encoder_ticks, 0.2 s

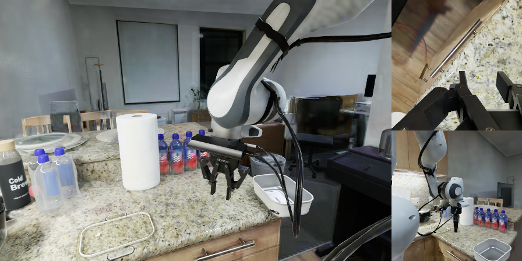R joints 2 0 12 -145 7 148 65, 455 125 104, 4 7 -100, 82 57 7, 42. Camera 11 424 414, 87 -44 -23, -45 -89 -2
2074,2043,2185,398,2125,3734,2790,42

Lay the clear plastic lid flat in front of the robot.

2109,2093,2209,462,2066,3713,2978,42
